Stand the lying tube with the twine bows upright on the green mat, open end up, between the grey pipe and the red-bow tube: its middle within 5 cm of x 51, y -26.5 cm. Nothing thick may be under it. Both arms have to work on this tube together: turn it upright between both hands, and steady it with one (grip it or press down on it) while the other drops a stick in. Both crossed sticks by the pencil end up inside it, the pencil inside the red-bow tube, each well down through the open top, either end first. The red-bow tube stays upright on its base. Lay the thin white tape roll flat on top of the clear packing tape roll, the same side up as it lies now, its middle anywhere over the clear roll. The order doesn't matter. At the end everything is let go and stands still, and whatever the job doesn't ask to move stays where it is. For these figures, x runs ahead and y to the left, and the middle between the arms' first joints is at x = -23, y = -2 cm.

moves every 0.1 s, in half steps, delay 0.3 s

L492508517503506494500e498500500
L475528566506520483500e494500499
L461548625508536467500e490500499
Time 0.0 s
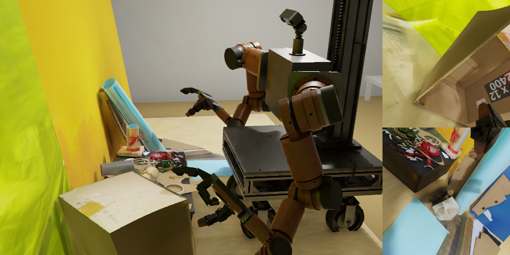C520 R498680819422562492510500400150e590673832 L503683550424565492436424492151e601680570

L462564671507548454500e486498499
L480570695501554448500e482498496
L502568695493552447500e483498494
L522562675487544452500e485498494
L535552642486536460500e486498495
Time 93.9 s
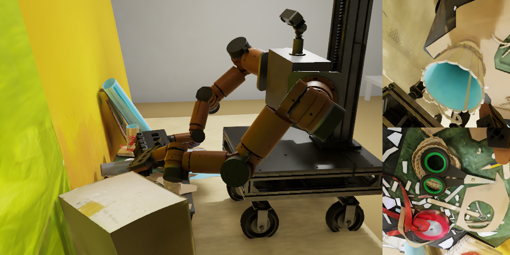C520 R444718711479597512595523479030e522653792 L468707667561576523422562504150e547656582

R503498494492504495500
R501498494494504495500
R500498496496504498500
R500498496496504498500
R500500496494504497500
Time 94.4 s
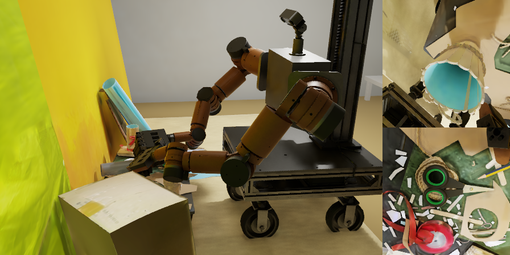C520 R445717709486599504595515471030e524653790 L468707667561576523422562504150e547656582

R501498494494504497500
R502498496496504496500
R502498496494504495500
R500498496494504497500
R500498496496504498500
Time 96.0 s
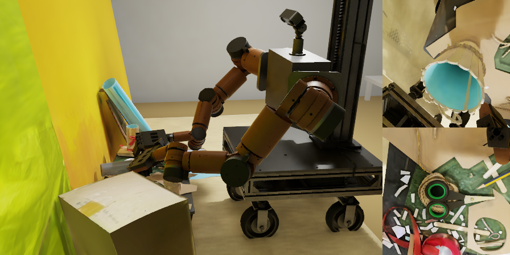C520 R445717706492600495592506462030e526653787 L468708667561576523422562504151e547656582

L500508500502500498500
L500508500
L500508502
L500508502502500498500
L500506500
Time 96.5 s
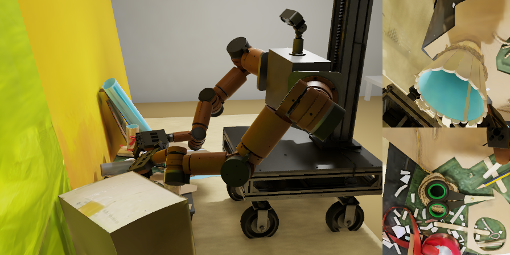C520 R445717706492600495592506462030e526653787 L469710667563574524423563506151e547656582

L500504500
L500504500
L500506500
L500506500
L502504500
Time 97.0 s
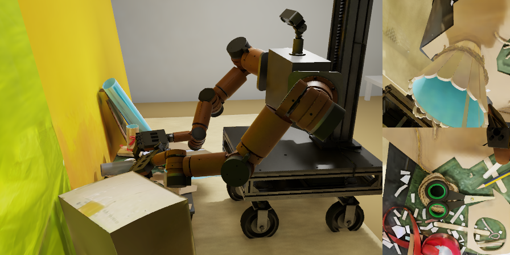C520 R445717706492600495592506462030e526653787 L469712667563573525423564506151e548656583

L500504500
L500504500
L500504502
L500506500
hold
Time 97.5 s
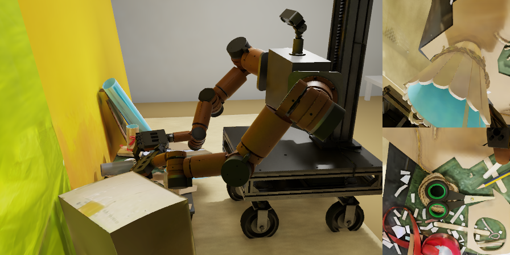C520 R445717706492600495592506462030e526653787 L469713667563573525423564506151e548656584

L500502500
L500504500
L500504500
hold
hold
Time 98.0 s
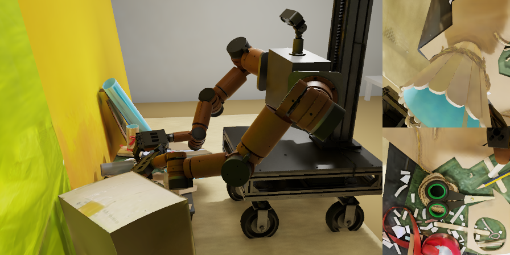C520 R445717706492600495592506462030e526653787 L469714667563573525423564506151e548656584

hold
hold
R500504500
R502506500
R502508500 L500502500
R500508498498500500500
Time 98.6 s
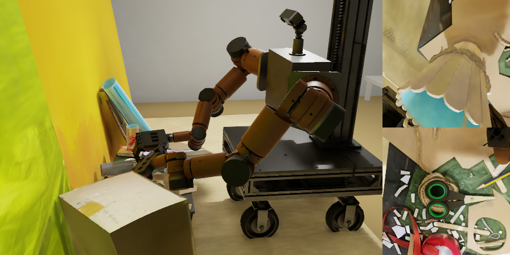C520 R445717706492600495592506462030e526653786 L469715667563573525423564506151e548655585

R502506498
R502506500
R500506500
R500504500
R502504500
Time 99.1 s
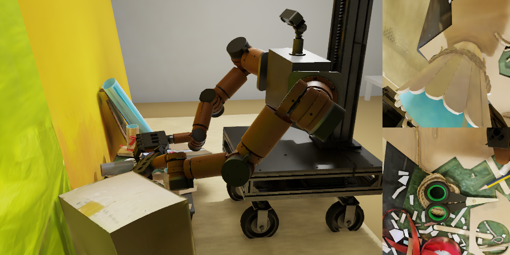C520 R445718706492599494592505462030e527654786 L469715667563573525423564506151e548655585

R502506500
R502506500 L500502500
R500504500
R500504500
R500504500
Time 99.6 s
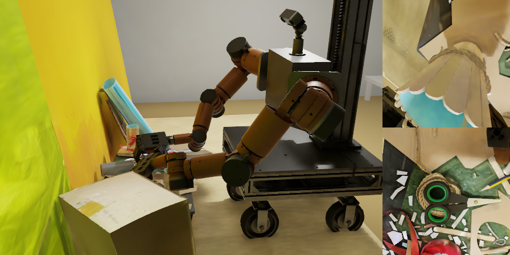C520 R446720706492599494592505462030e528654785 L469715667563573525423564506151e548655585

R500506500
R500506500
R502504500
hold
hold
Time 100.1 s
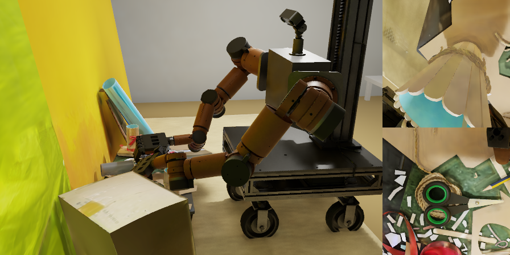C520 R446721706492599494592505462030e529655784 L469715667563573525423564506151e548655585

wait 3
R500502500498498500486
R500504500498498500486
R498502502500500500484
R500500500500500500485
hold
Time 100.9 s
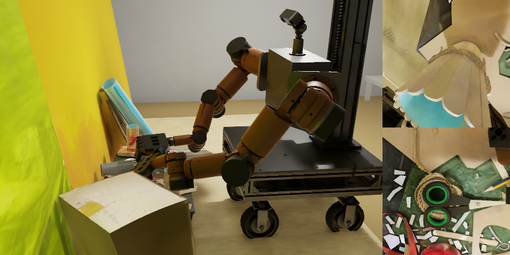C520 R446722706492599493593505463016e529655784 L469715667563573525423564506151e548655585

hold
hold
hold
hold
hold
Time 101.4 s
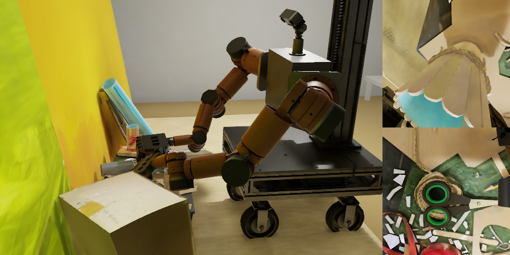C520 R446722706492599493593505463000e529655784 L469715667563573525423564506151e548655585

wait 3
L500496500
L500492500
L500486500
L500480500
L500472498
L498466498
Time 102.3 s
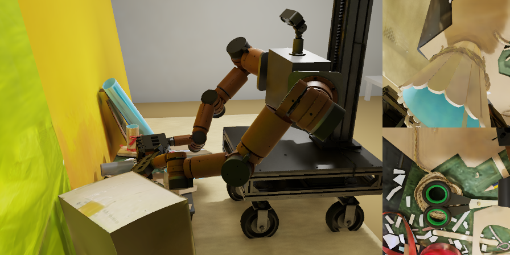C520 R446722706492599493593505463000e529655785 L469714668563573525424564506151e548656584

L498480498
L498494498
hold
hold
hold
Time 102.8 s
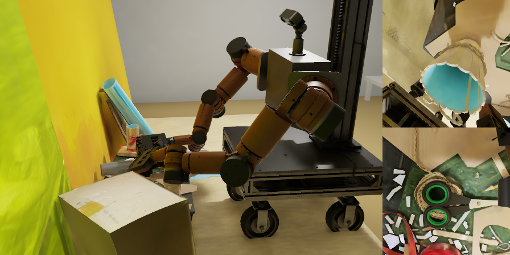C520 R446722706492599493593505463000e529655785 L469708668563573525423564506151e547656582

L498510500500498500500
L496518500
L498518502
L498514502
L498512502
L500512500
L500512500
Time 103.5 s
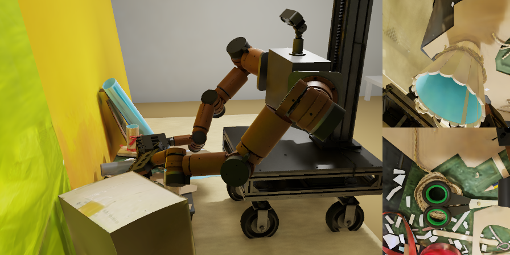C520 R446722706492599493593505463000e529655785 L468711667563574525423564506151e547655583

L500510500
L502506502
L500508502
L500508500
hold
